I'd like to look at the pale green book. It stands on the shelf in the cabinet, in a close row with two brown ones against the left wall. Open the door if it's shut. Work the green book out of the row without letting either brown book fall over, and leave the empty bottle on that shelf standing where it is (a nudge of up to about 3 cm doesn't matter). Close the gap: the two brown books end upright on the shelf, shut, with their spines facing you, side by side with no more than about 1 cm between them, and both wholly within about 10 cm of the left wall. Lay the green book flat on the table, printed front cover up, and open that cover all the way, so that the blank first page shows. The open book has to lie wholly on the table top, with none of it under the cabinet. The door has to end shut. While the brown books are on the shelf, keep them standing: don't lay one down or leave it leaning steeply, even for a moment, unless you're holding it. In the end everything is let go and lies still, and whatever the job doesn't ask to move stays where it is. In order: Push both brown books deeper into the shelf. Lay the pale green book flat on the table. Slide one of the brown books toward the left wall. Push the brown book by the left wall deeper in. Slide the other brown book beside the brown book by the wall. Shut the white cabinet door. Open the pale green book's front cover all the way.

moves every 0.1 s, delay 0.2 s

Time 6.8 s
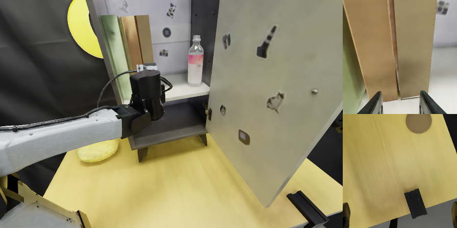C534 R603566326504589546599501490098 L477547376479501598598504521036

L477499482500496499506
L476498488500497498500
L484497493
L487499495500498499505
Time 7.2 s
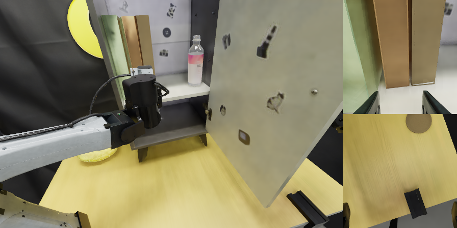C534 R603566326504589546599501490098 L473547369476501597597504524041

L487501497500498499505
L485501497
L484498496
L485496496
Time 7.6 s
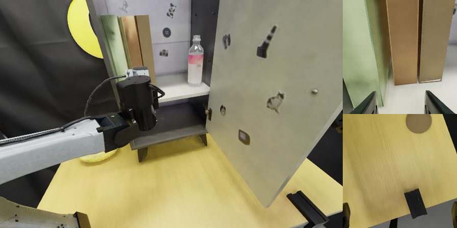C534 R603566326504589546599501490098 L470548368476502597597504524046

L486497496
L489499498
L492500499
L495499500
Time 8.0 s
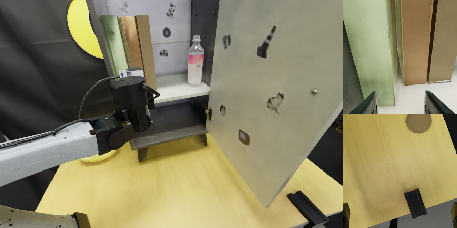C534 R603566326504589546599501490098 L467547366474501597597503526046

L496499500
L496499500
L496498500
L497498500
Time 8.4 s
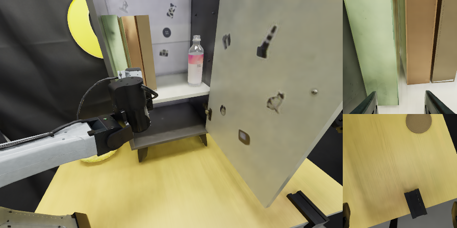C534 R603566326504589546599501490098 L466548366474501596596503526046

hold
hold
hold
hold
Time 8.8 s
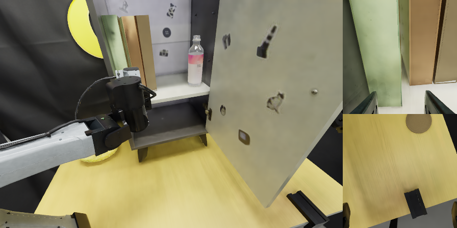C534 R603566326504589546599501490098 L465547366474501597597503526046

hold
hold
L500499506
L499499512
L499499517
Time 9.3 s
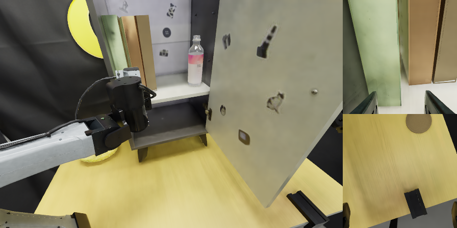C534 R603566326504589546599501490098 L465547366474501597597503526046

L502498519
L507495517
L508492514502502498500
L509491512503502498500
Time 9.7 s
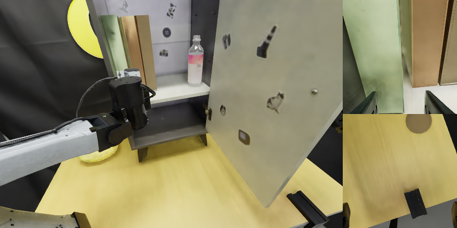C534 R603566326504589546599501490098 L464550371473503596596505527046

L509491512503501498500
L509491512503501498500
L509491512503501498500
L509491513502502498500
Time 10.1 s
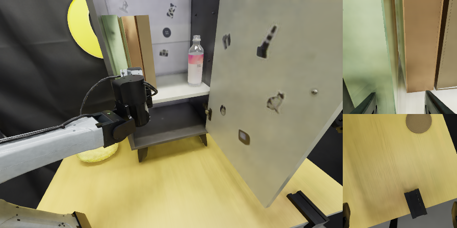C534 R603566326504589546599501490098 L466550374474503597596505526046

L509492514502502498500
L508493511
L506494508
L505495499502498499500
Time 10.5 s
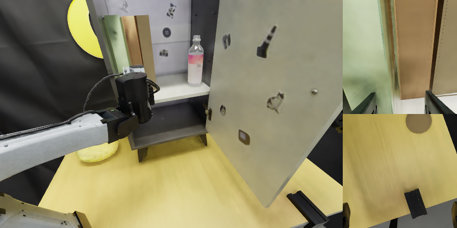C534 R603566326504589546599501490098 L467549376474503597597504525046

L506495492502495499500
L505495492502495499500
L500493491502492499507
L494492491502489499507
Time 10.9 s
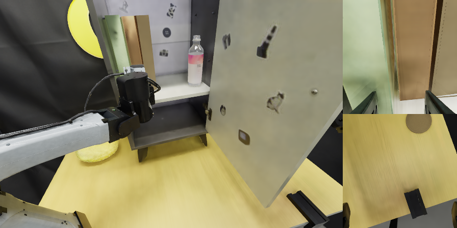C534 R603566326504589546599501490098 L468548375473502596596504527046

L493491491501487499500
L493489492501488499500
L493489494501488499500
L492492495501489500500
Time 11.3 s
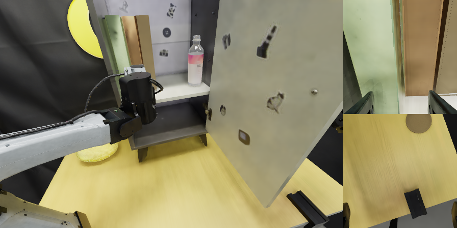C534 R603566326504589546599501490098 L466547373465502594594503535052

L493494496500490500500
L495495496500491501500
L498494497500493500500
L500496498500495500500
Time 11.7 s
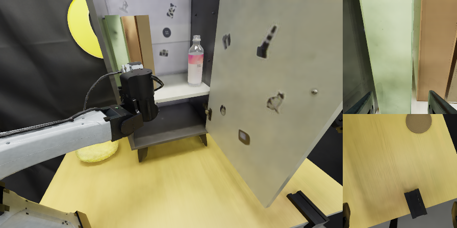C534 R603566326504589546599501490098 L463545371456501590590502544052

L502497499
L503498499
L504498500
L504498500
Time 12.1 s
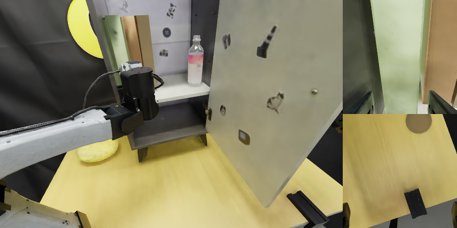C534 R603566326504589546599501490098 L462545371453501589589502547052

L504498500
L502499500
hold
hold
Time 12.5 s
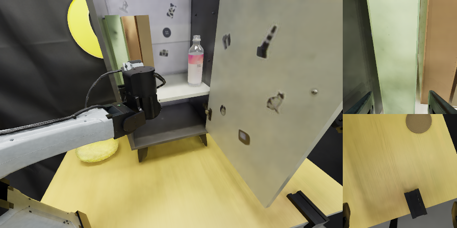C534 R603566326504589546599501490098 L463544371453501588588502547052

hold
L498495502500499501505
L496491504500498501505
L494487506500496501500
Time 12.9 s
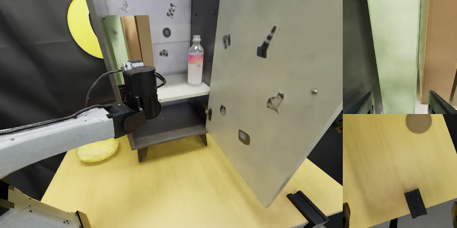C534 R603566326504589546599501490098 L463544371452501588588502548054

L493487506499495501500
L492492509499496502500
L492498511498497502500
L493503513498499502500
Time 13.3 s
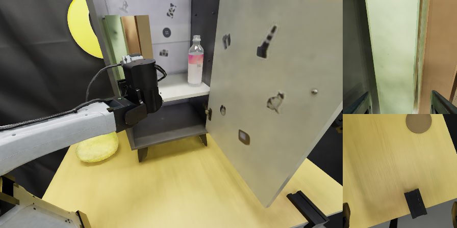C534 R603566326504589546599501490098 L463539373450500587587500550057

L495502515
L495502515
L497501514
L498501512
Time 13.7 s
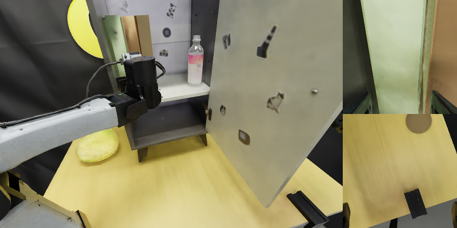C534 R603566326504589546599501490098 L460540376447501585585502553057

L499500512
L498499512
L498499512
L498500509
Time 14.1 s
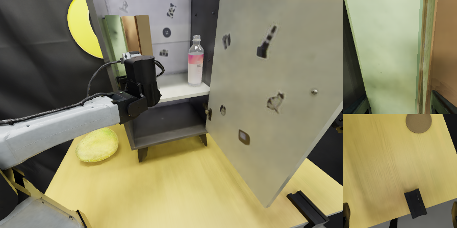C534 R603566326504589546599501490098 L460540379447501585585502553057

L500501507
L500501505
L500501505
L501501505
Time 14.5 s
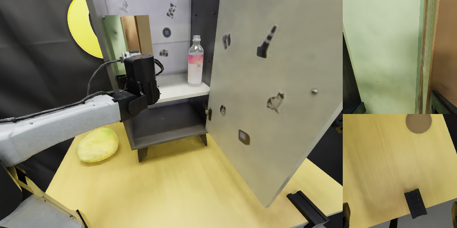C534 R603566326504589546599501490098 L459540380447501585585502553057

L501501505
L501501505
L501501505
L501501504
L501501504
L501502502
L501502502
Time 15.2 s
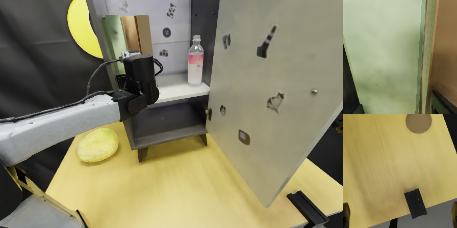C534 R603566326504589546599501490098 L459539381448501585585502552057

L501502501
L501502501
L501502501
hold
hold
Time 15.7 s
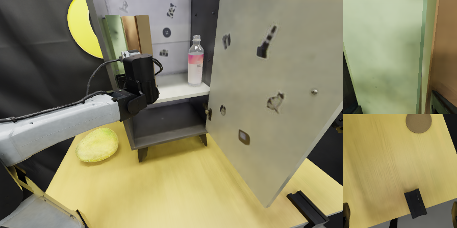C534 R603566326504589546599501490098 L459539381448501586586501552057

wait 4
L501501498499504501500
L502501496500509501500
L502500494500514501491
L502499492500516501491
L502494490500512500460
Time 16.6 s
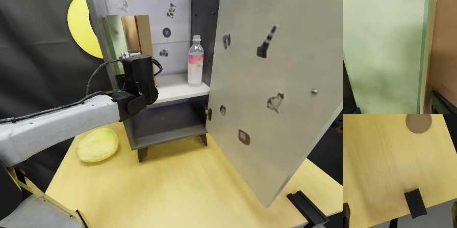C534 R603566326504589546599501490098 L459541382453501588588503547054

L501493490501507499460
L497493491501503499461
L497493491501502500461
L497493491501502500461
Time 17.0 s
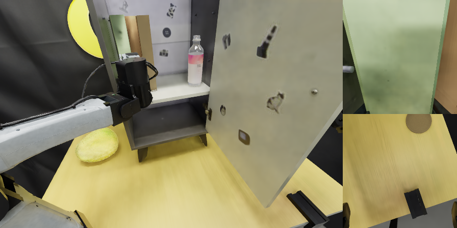C534 R603566326504589546599501490098 L461541382461502592592503539041

L499491484501505500490
L500489479501506500490
L500489468500505500490
L499488459500503500490
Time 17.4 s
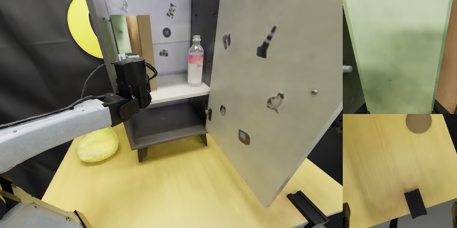C534 R603566326504589546599501490098 L462541381466502594594502534040

L498488452
L498487450501500501490
L501487456503500500490
L503487459503499498490
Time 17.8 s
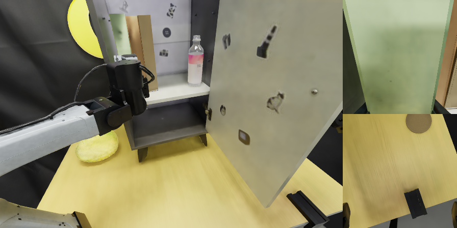C534 R603566326504589546599501490098 L463541370472504596596504528040

L503486459504499498490
L503485459504499497490
L502485460504499497490
L501485460504499497490
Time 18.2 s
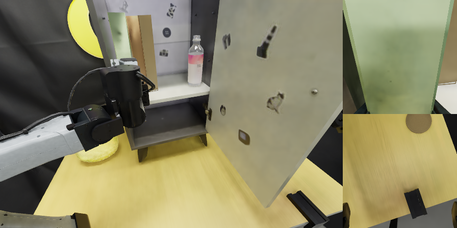C534 R603566326504589546599501490098 L466541358475503597597506525040

L501484460503502496490
L500483460503504495490
L498482467503510494490
L493481475503512492490
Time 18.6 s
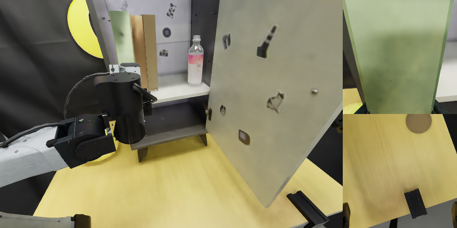C534 R603566326504589546599501490098 L472541347484503599598510516040

L491480481502514490490
L494479484502517490490
L499479485501520489490
L503479486501522489490
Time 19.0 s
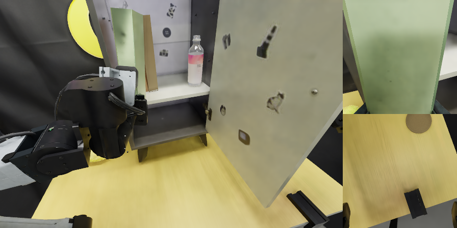C534 R603566326504589546599501490098 L472540341502505600599513498040

L505480489500523489490
L507480491499524490490
L509481492498526491490
L515481490497529492490
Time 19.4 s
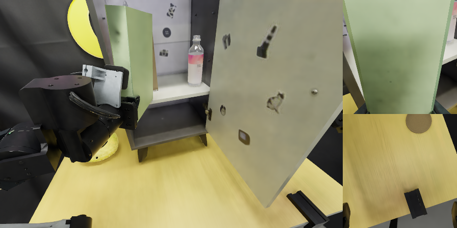C534 R603566326504589546599501490098 L471539338522508597597510477040

L520483487497532493490
L523482485497534494490
L526483483497535495490
L527483482497537495490
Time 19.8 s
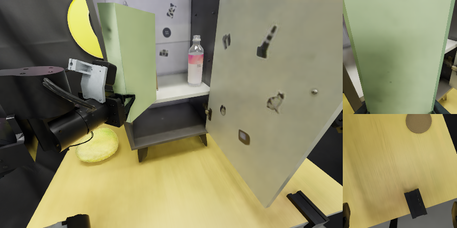C534 R603566326504589546599501490098 L470538338541513590591507458040

L528484480497537495490
L529485479497538496490
L526479481501530495490
L517456483512520490490
